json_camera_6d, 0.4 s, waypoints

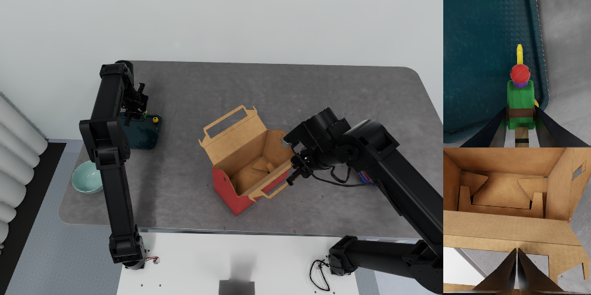R 196 48 714, -26 23 94, 75 -57 35, 0. L -300 -126 1019, 6 35 94, 26 -91 32, 23. Camera 872, -1 -53 -85
{"right": {"position": [0.196, 0.048, 0.714], "rotation": [-0.611, -0.791, 0.022, 0.746, -0.566, 0.351], "gripper": 0.000}, "left": {"position": [-0.300, -0.126, 1.019], "rotation": [-0.964, -0.221, 0.147, 0.258, -0.911, 0.322], "gripper": 0.023}}

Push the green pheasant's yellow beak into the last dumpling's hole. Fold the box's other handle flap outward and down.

{"right": {"position": [0.176, 0.028, 0.739], "rotation": [-0.585, -0.809, -0.054, 0.748, -0.564, 0.348], "gripper": 0.000}, "left": {"position": [-0.288, -0.129, 1.011], "rotation": [-0.953, 0.043, 0.301, 0.058, -0.945, 0.321], "gripper": 0.011}}
